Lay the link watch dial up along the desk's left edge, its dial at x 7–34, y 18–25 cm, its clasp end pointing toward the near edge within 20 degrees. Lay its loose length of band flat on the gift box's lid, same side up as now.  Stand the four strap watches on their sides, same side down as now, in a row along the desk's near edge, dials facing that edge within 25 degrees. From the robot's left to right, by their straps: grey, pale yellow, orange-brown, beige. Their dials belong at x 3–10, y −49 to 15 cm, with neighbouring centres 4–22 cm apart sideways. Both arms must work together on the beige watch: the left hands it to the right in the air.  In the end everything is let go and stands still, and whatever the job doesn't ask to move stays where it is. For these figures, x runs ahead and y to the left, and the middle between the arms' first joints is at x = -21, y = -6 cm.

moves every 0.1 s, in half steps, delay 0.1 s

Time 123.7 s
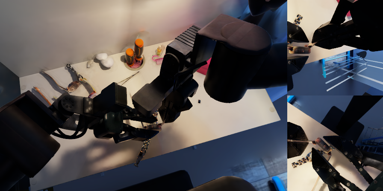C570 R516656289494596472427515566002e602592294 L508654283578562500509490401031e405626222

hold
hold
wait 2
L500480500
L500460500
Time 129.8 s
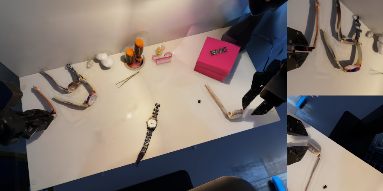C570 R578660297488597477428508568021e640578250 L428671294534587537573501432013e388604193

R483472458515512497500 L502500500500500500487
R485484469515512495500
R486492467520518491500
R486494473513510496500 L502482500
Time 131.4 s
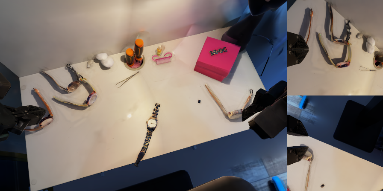C570 R574656287492599494439500579021e643574236 L429658294534587537573500432000e387601195

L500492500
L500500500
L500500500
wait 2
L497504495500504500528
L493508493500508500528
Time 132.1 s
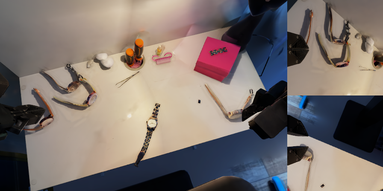C570 R574656287492599494439500579021e643574236 L429656294534586537573501431003e387600195

L488514488498508500522
L488516486498506500507
L486516485498506502500
L488514488498506502500
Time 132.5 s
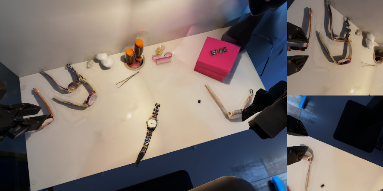C570 R574656287492599494439500579021e643574236 L428658293537586535569501427027e386597192

L491508492
L495506495
L496502497
hold
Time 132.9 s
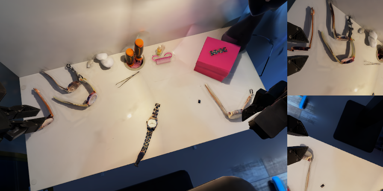C570 R574656287492599494439500579021e643574236 L427659292537587534567500426027e386595191

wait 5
L500520500
L498538500
L500550498
L502550498
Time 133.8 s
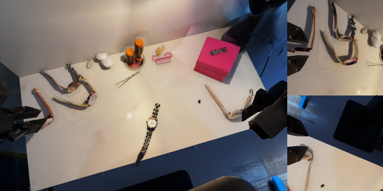C570 R574656287492599494439500579021e643574236 L426664292537587534567501426027e386596191

L504540499
L502532498
L502518498500500500473
L502508498500500500473
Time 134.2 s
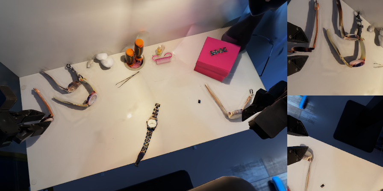C570 R574656287492599494439500579021e643574236 L426671292537587534567500426022e387599191

L502502500500502500483
L502502500500500500487
L502502500500500500487
L502502500500500500488
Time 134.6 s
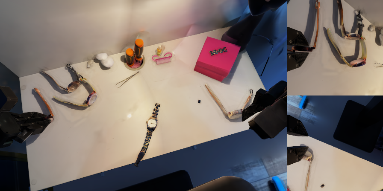C570 R574656287492599494439500579021e643574236 L426671292537587534567500426013e387599191

L502486500
L502468500
L499446504
L495436505
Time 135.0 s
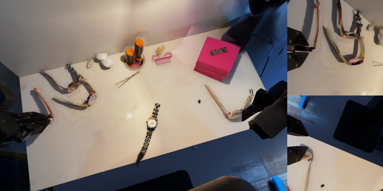C570 R574656287492599494439500579021e643574236 L427668291537587533567499426013e386598191

L497440506
L497448506
L499468504
L497486504
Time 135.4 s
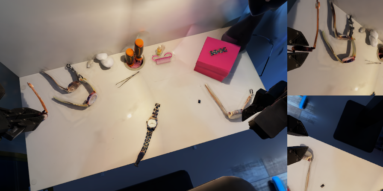C570 R574656287492599494439500579021e643574236 L426658291537587533567500426013e386595191

L500496502
L500496502
L500496502
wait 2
L514498500
L530498501500502500490
L556498504500506498490
